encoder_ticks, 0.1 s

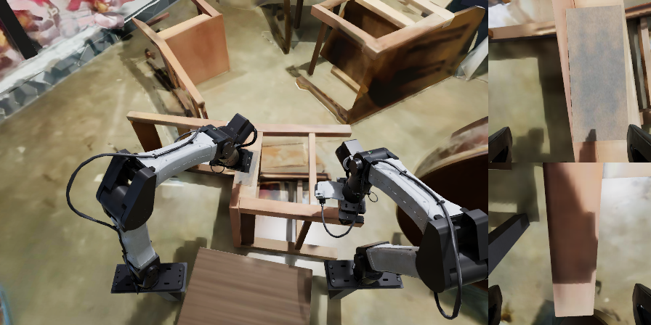R joints 13 71 47 -67 0 -68, 172 -270 417, -2 0 -100, 99 -16 -2, 90. L joints -41 104 78 -44 -10 -24, 333 62 437, 38 -10 -92, -26 -97 -1, 79. Camera -176 20 1202, 55 1 -83, -1 -100 -2
2194,2852,2582,1284,2044,1278,90,1580,3228,2938,1550,1929,1774,79

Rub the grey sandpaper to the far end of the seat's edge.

2194,2852,2582,1285,2045,1278,89,1576,3235,2959,1558,1922,1773,78
